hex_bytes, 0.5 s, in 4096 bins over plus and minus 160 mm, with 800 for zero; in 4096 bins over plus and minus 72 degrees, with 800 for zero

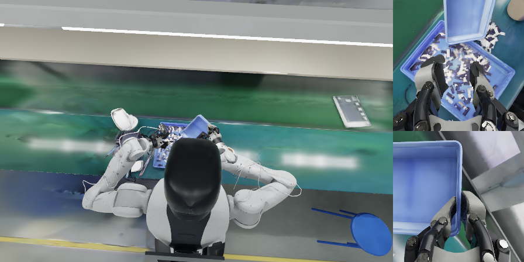R 91 993 439, -33 15 93, 57 -75 33, 6. L -158 1010 355, 65 62 44, 55 2 -83, 35. Camera 1234, 1 93 37, 100 -1 0

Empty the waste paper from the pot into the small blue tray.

27084D8AA90B694A6DFFFA39BBAD106E17D58EAB6D
